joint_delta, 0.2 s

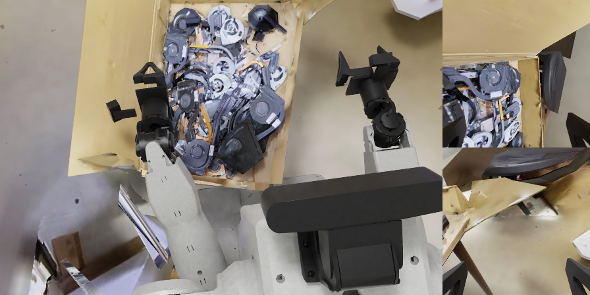R joints 31 -3 -3 126 -5 -27 0, 444 -251 171, 93 -1 -37, -1 -100 -1, 89. L joints -24 -9 8 -129 88 12 -51, 452 241 172, 80 -1 -60, 60 -1 80, 89. Camera 178 121 1222, 9 -1 -100, -15 -99 0

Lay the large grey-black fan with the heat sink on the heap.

L500502500470499501509500
